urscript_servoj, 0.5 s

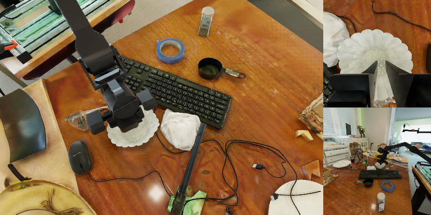R joints -16 151 130 -51 1 5, 549 -163 48, 28 -11 -95, -36 -93 0, 14. Camera 777 -260 621, -31 33 -89, 74 67 -1
servoj([-0.2809, 2.6381, 2.2689, -0.8953, 0.0242, 0.0835])
rq_move(214)

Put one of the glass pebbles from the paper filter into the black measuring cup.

servoj([-0.2773, 2.5894, 2.2881, -0.9554, 0.0177, 0.0629])
rq_move(230)
